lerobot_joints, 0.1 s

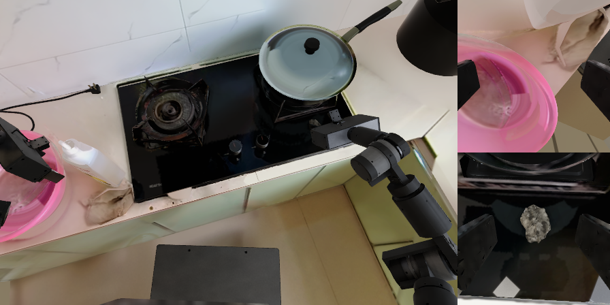R joints 138 -66 46 85 36 -70 -161, 568 -348 69, 58 21 -79, 34 -94 0, 65. L joints -137 -65 119 -114 -61 135 -14, 370 413 185, -2 -1 -100, -67 -74 3, 86. Camera 159 -76 832, 37 3 -93, 3 -100 -2
{"right_j1.pos": 137.8, "right_j2.pos": -65.6, "right_j3.pos": 46.1, "right_j4.pos": 84.9, "right_j5.pos": 36.2, "right_j6.pos": -70.2, "right_j7.pos": -161.3, "right_grip.pos": 76, "left_j1.pos": -137.5, "left_j2.pos": -65.4, "left_j3.pos": 119.3, "left_j4.pos": -113.7, "left_j5.pos": -61.3, "left_j6.pos": 135.4, "left_j7.pos": -14.2, "left_grip.pos": 100}

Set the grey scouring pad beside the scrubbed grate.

{"right_j1.pos": 138.7, "right_j2.pos": -64.7, "right_j3.pos": 42.4, "right_j4.pos": 82.5, "right_j5.pos": 37.6, "right_j6.pos": -66.4, "right_j7.pos": -160.5, "right_grip.pos": 74, "left_j1.pos": -137.5, "left_j2.pos": -65.4, "left_j3.pos": 119.3, "left_j4.pos": -113.7, "left_j5.pos": -61.3, "left_j6.pos": 135.4, "left_j7.pos": -14.2, "left_grip.pos": 100}
